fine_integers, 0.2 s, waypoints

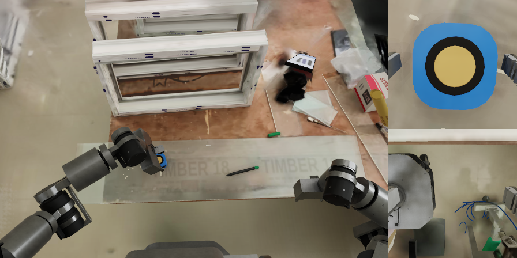R 296 -434 110, -1 0 -100, -1 -100 0, 78. L 484 77 36, 11 -30 -95, -95 -32 0, 78. Camera -1 -23 1249, 45 -3 -89, -4 -100 1
29584,-43416,10996,-31399,123,161,7785,48428,7748,3634,23846,-17082,3887,7758

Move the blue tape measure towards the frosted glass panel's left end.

29596,-43423,11000,-31384,113,151,7763,48312,7757,2458,23817,-17012,3816,7756
